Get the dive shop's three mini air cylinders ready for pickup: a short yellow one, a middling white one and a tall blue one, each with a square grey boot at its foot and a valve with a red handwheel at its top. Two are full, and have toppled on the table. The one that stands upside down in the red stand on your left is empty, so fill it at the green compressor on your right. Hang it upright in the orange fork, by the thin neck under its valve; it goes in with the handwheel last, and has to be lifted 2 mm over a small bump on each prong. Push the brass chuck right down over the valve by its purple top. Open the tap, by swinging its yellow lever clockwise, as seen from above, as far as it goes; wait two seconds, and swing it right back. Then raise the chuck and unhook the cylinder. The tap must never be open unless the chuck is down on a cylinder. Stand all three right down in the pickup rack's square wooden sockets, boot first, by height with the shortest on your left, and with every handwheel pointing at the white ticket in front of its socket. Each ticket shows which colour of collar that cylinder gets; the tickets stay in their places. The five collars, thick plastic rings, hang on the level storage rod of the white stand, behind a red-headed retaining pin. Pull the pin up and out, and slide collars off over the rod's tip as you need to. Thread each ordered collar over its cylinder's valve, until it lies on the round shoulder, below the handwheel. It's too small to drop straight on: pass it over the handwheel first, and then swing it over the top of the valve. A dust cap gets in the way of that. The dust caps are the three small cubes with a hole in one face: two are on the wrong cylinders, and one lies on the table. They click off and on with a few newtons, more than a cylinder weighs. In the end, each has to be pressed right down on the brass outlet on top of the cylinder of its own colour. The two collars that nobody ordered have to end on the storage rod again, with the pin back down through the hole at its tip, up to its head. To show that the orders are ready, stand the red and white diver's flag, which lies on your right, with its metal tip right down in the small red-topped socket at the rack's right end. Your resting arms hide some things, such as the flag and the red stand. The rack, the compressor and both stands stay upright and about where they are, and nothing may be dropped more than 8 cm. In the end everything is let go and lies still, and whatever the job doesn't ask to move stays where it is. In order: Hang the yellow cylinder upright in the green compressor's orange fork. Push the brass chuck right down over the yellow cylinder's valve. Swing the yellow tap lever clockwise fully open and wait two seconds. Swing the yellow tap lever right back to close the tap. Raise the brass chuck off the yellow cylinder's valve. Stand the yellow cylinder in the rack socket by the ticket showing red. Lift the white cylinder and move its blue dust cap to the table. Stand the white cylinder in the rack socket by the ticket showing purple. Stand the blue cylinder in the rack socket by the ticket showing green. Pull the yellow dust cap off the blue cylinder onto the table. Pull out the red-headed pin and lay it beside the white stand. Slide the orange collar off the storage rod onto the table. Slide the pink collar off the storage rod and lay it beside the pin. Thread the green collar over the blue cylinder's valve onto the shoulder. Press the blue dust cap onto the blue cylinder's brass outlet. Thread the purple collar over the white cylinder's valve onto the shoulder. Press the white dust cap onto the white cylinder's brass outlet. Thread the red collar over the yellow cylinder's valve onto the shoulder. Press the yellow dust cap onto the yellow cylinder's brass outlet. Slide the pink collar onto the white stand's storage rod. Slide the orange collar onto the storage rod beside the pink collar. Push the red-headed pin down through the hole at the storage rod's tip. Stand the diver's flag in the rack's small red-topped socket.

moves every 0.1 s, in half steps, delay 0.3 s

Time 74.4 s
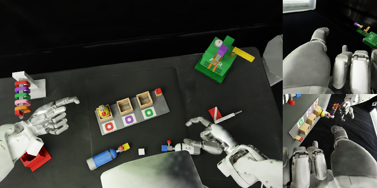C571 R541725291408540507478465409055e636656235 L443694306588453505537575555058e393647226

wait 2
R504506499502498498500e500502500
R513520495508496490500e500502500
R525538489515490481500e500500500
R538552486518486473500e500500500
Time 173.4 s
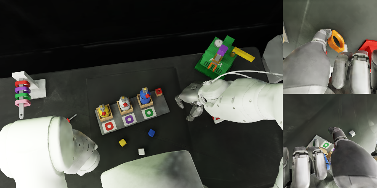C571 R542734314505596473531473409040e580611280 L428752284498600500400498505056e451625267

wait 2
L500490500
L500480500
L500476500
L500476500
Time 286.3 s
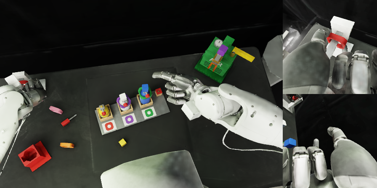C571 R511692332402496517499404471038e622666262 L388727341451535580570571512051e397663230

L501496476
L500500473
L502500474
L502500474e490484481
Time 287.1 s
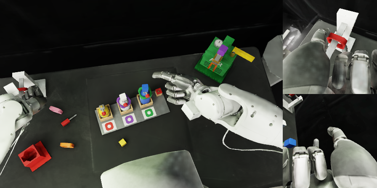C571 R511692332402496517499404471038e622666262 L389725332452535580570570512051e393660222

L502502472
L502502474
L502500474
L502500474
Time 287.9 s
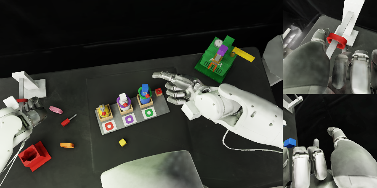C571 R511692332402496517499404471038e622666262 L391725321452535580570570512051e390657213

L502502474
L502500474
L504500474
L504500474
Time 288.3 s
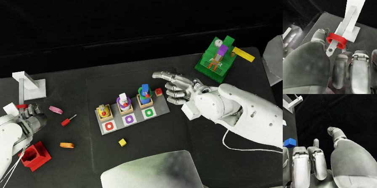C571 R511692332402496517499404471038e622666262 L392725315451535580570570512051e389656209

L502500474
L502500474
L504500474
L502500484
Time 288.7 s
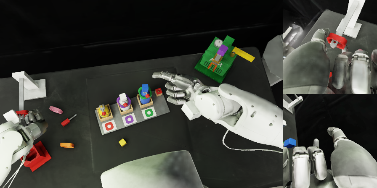C571 R511692332402496517499404471038e622666262 L393725309451535580570570512051e389654204

L501500486
L502500484
L502500484
L501498486
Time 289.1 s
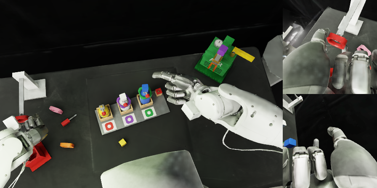C571 R511692332402496517499404471038e622666262 L394725306451535580570570512051e388653201

L501498486
L501496486
L501496488
L501490488
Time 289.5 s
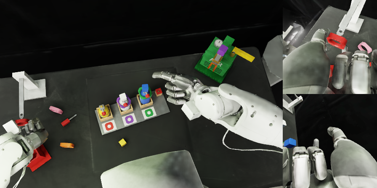C571 R511692332402496517499404471038e622666262 L394725303451535580570570512051e388652198

L502484484
L502482482
L502482482
L500488490
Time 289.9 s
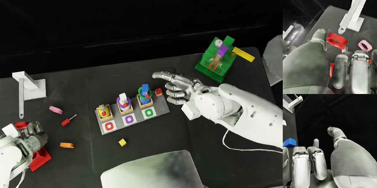C571 R511692332402496517499404471038e622666262 L395723300451535580570570512051e388651195

L498496498
hold
hold
Le500500500
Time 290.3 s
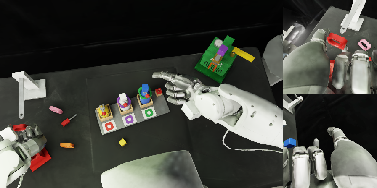C571 R511692332402496517499404471038e622666262 L395720297451535580570570512051e389649192

L498500500499502504490e500500500
L496500501500504508490e500500500
L494500501501506513490e500500500
L494498501503510515490e500500498
L493496503502512519490e500500498
L493496503501512523490e500500500
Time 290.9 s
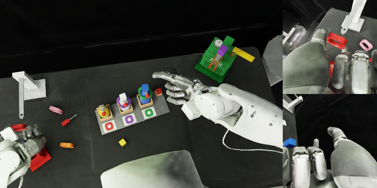C571 R511692332402496517499404471038e622666262 L394720298452532582566574510051e389649192

L493496503503514525490e500500498
L495494503504518528490e500500498
L497494503506518528490e501500496
L499492504506520530490e500500498
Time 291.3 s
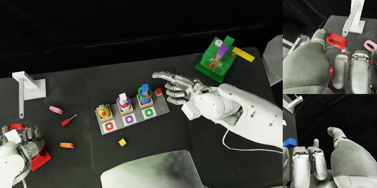C571 R511692332402496517499404471038e622666262 L393719298455523587554584506051e389649192

L503488505505522532490e500500498
L507488506505522534490e500500498
L511488507507524534490e500500498
L517486506506526536490e500500498
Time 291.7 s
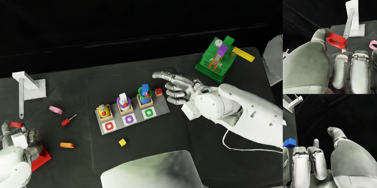C571 R511692332402496517499404471038e622666262 L392717299465509593534594503051e389650191

L521484505506526536490e501500496
L524486503506528536490e501500496
L530486503508528537490e501500496
L534486502509530535490e501500496
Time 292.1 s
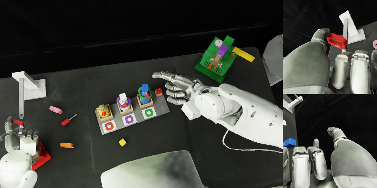C571 R511692332402496517499404471038e622666262 L396714301483497599509600504051e389650191

L539486501509530535490e501500496
L544486498509528535490e501500496
L548488494509530533490e501502496
L549490493509530531490e501502496
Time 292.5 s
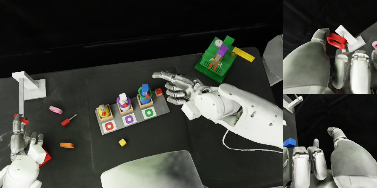C571 R511692332402496517499404471038e622666262 L403710301507490599483598511051e389650190

L551490491509528531490e501502496
L554492490509528531490e501502496
L552494487510528529490e501502494
L551494485508528526490e501502494
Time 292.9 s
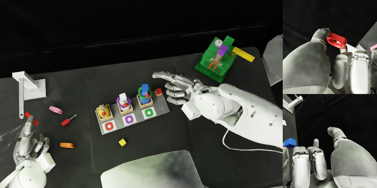C571 R511692332402496517499404471038e622666262 L414708300531487594464590524051e389650190

L549496482509526525490e501502494
L547498482509524523490e501504496
L545498481510522521490e501504496
L541498481508520518490e501504496
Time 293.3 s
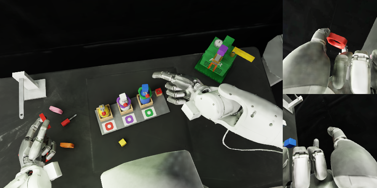C571 R511692332402496517499404471038e622666262 L426707296554490583452578541051e389650189

L536498484507518516490e501502494
L532500485507516514490e501504496
L528500486506514512490e501504496
L521498488504510509490e501502496
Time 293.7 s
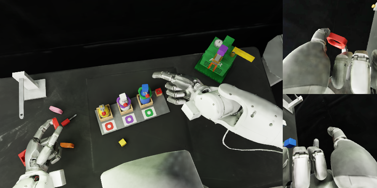C571 R511692332402496517499404471038e622666262 L434707293566493575450570551051e389650189

L514500493505506507490e500502498
L509500496503504505490e500502498
L504500499e500502498
hold
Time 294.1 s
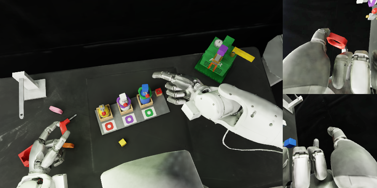C571 R511692332402496517499404471038e622666262 L438707290572495570449564557051e389650188

hold
hold
hold
L506500499e500500500
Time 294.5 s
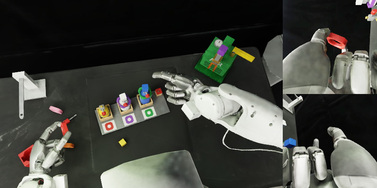C571 R511692332402496517499404471038e622666262 L438707290572496569449564558051e389650189

L516502502501506504490e499502506
L530504503501514506490e498504516
L544508504502520511490e497506524
L557510503503524513490e496506534
L567514501502530517490e497506542
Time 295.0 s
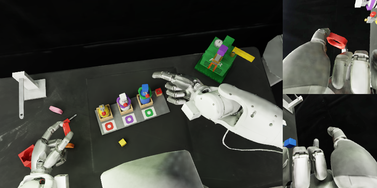C571 R511692332402496517499404471038e622666262 L443707291577498563451561562051e389651192

L576516499505534522490e499506549
L581520494507538524490e500504555
L585526488508542528490e502502562
L584530484511544533490e505498567
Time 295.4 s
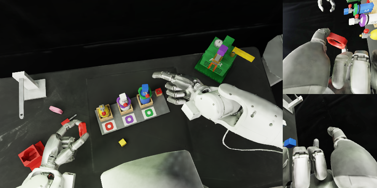C571 R511692332402496517499404471038e622666262 L456710291588506547457554573051e389651199

L578534481512546538490e509492570
L570538479515548542490e514486573
L561542477519548545490e518482576
L548546478522548546490e524476577
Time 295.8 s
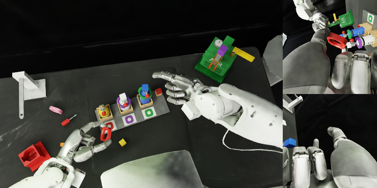C571 R511692332402496517499404471038e622666262 L475718286594531514475537590051e390650215

L535548483526548549490e530470576
L521548488529548552490e535464573
L507544495531548552490e538460568
L493542503533548553490e543456565
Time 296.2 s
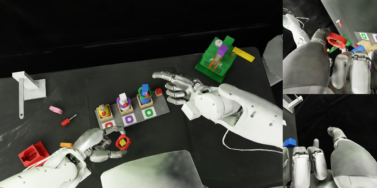C571 R511692332402496517499404471038e622666262 L484727283581559492497518598051e395646228

L483538513536546551490e548452560
L474530523538546550490e553450555
L468520532540546548490e555448547
L465512539541544546490e556448541
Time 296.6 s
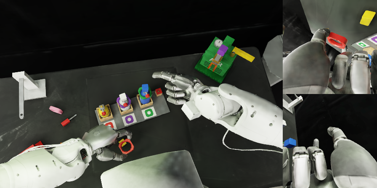C571 R511692332402496517499404471038e622666262 L483736283547587488529498596051e404637242

L464504543539542544490e558450536
L465494547536542541490e557450529
L467488548535540537490e556454523
L469482548533536534490e555456519
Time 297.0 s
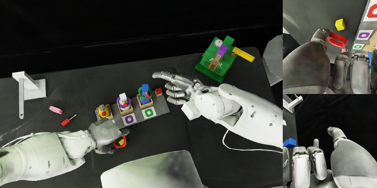C571 R511692332402496517499404471038e622666262 L475739291512599507561487578051e415627251

L473478545530534531490e550460513
L476478542526532528490e547466509
L480478536521528523490e542470505
L483478531518524518490e536476504
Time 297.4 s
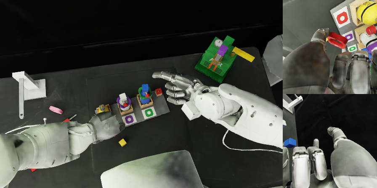C571 R511692332402496517499404471038e622666262 L469735301492595530583490554051e426618256

L486482526515518516490e528480502
L492486517510512512490e520486500
L496492509505508507490e510492500
L497496503e504498501
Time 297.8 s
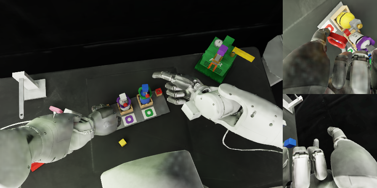C571 R511692332402496517499404471038e622666262 L465731308485587546593497536051e434612257

hold
hold
hold
hold
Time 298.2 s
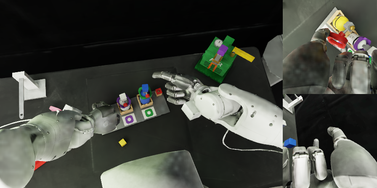C571 R511692332402496517499404471038e622666262 L465730309484586548594499534051e436611257

L495500511504500501490
L493500521508498502490
L493500523510498502490
L491502523511500505490
L491502521507500504490
L494500519
L494500517498500498490
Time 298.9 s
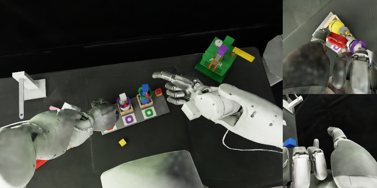C571 R511692332402496517499404471038e622666262 L463730313482583554594498534051e436612257

L495502515495498497490
L495504511486496489490
L496504507480494481490
L497504505481490477490
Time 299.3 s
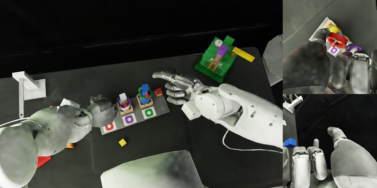C571 R511692332402496517499404471038e622666262 L462730317483584551594497535051e435615258

L497504505481488477490
L495506503482486478490
L497506503485486476490e451534489
L498506502485486476490e446538486
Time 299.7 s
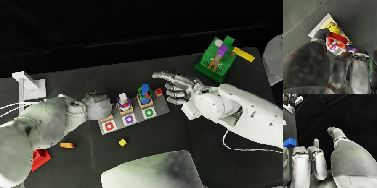C571 R511692332402496517499404471038e622666262 L461731318493592539590489542051e430619258

L493506503485484476490
L496506501484482478490
L498506500482482478490
L498506502482482480490e466534486
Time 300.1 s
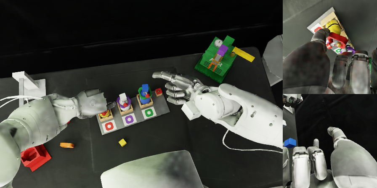C571 R511692332402496517499404471038e622666262 L460732319508596526581478555051e422626256

L498506502484480480490e467534484
L496506499484478480490
L497508497482480482490
L498508498481480483490
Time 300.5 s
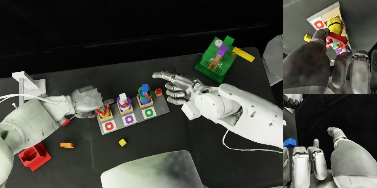C571 R511692332402496517499404471038e622666262 L460733319519597517570474567051e417632255

L500508498481478483490
L498506498481478483490
L498506498481480485490
L498506498481480485490
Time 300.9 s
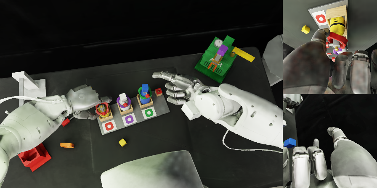C571 R511692332402496517499404471038e622666262 L460735319530595508555476580051e413637253

L498508498483478486490e483522486
L498508498480476487490e483520486
L498506498480476489490
L500506500480478489490
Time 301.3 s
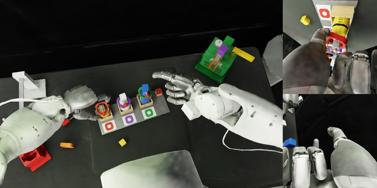C571 R511692332402496517499404471038e622666262 L460736318540592500539483590051e411640251

L500506498480478489490
L498506498487484495490
L498506500494492499490
L500508500497496497490e492516492
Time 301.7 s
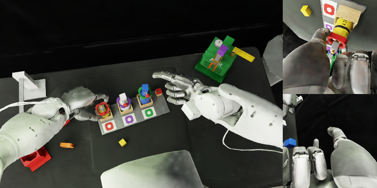C571 R511692332402496517499404471038e622666262 L460738318548588494522495597051e408643249

L500508500495496497490e492518492
L496508499494496499490
L498506502496496499490
L500506500
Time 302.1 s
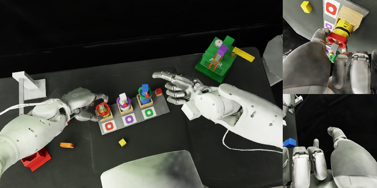C571 R511692332402496517499404471038e622666262 L460739318550587492518498598051e408645249

hold
hold
hold
hold
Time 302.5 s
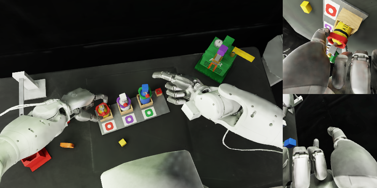C571 R511692332402496517499404471038e622666262 L460740318550586492516500599051e407646248

L500500500500498500521
L500500500500498500521
L498500500500500500519
hold
hold
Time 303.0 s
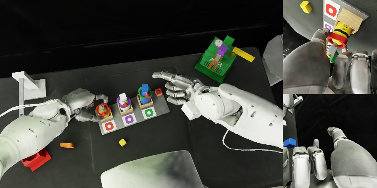C571 R511692332402496517499404471038e622666262 L460740318550586492516500599064e407646248

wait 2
L496490501
L489482504
L487480503
L489480502
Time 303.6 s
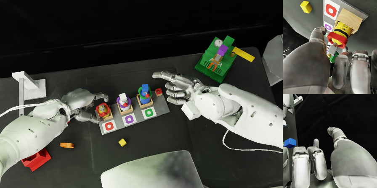C571 R511692332402496517499404471038e622666262 L460739318550586492516500599067e407646248

L489480502
L487480501
L492488500e490502488
Le494506492
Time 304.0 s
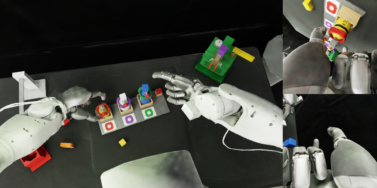C571 R511692332402496517499404471038e622666262 L457735319550586492516500599067e406644246

hold
hold
hold
R496502499502498498500e497500503
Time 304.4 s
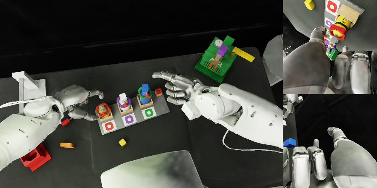C571 R511692332402496517499404471038e621666262 L456733319550586492516500599067e404643245

R482508496505496495500e492502510
R465516490512492492500e483502521
R451524483519486488500e475502529
R436528473526482485500e465500537
R424532464533476483500e457496544
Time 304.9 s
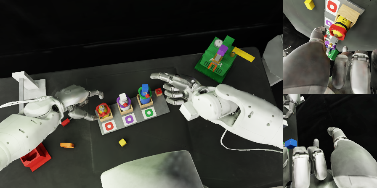C571 R507694331401499514497406466038e619666265 L456733319550586492516500599067e404643245

R417538457537470480500e448490550
R416542446544466477500e442484550
R418544436548462476500e437478551
R426548430553456475500e432470548
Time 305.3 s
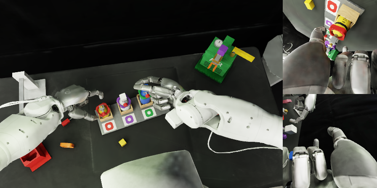C571 R492701323401511497493418444038e610665273 L456733319550586492516500599067e404643245

R437552426557452476500e430462546
R453556428559448476500e427456541
R473560430559446474500e429450533
R492564437557446474500e431448525
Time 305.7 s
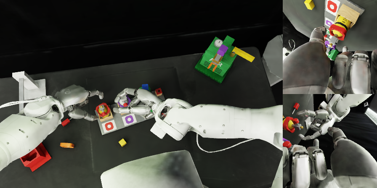C571 R476712308410535475503447415038e597659283 L456733319550586492516500599067e404643245

R508564448553446473500e432446520
R523560462547448474500e438448513
R532556474542452477500e445452506
R538548486535458479500e452460504
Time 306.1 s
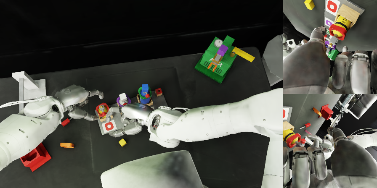C571 R474726295433564463534483407038e582649289 L456733319550586492516500599067e404643245

R538536494529464482500e463466500
R531526499522474486500e474474498
R518514500512486490500e484484498
R506504501505496497500e494494499
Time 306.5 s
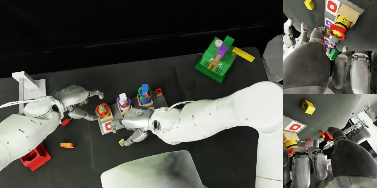C571 R482737291456583466561499421038e572640291 L456733319550586492516500599067e404643245

hold
hold
hold
hold
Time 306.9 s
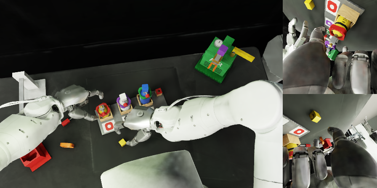C571 R484739291461587468565501424038e570638291 L456733319550586492516500599067e404643245

R500510500
R500520500
R500524500500502498500
R500524500500504498500
R500522500
R500522500500502500500
